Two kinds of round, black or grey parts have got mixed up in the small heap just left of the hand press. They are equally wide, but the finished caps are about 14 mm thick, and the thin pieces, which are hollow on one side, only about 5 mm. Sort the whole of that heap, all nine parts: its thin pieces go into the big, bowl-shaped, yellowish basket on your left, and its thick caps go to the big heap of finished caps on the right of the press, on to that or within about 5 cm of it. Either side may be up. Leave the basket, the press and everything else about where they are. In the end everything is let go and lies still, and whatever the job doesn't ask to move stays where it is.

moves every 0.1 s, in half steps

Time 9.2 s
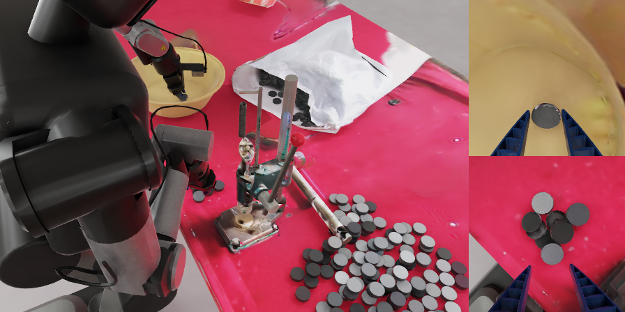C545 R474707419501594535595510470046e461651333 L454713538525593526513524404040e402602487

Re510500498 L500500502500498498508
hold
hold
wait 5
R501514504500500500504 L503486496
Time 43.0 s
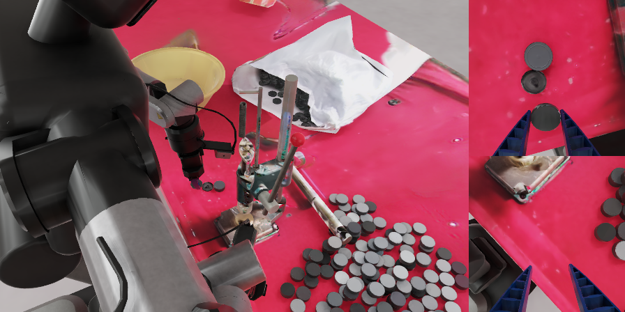C545 R503700346512590542596500473044e497595266 L474709429514599501513500401033e414633469

R500498502 L501452533501542494490
L499462546501550492490
Re489506494 L498464550500556490490e487408569
Re487506494 L496474540501542494490e496420554
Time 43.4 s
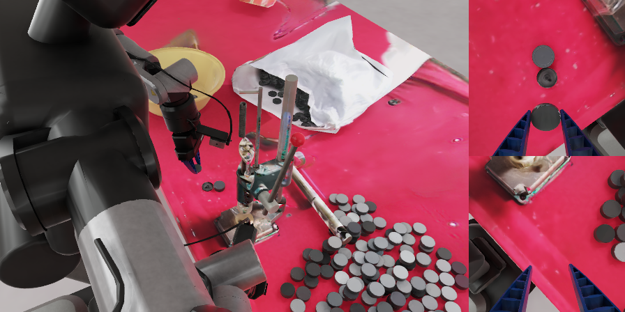C545 R503700346512590542596500473044e496595266 L473702437519598495477499403033e411621479

L497484530503526496490
L499492508500514498490
L499498504
hold
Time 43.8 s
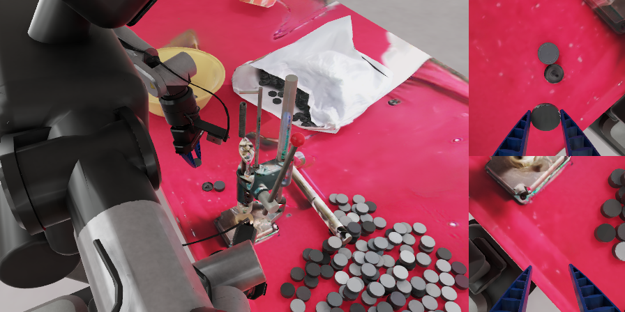C545 R503700346512590542596500473044e496596266 L473700440520598494468501405033e411616482

hold
hold
hold
hold
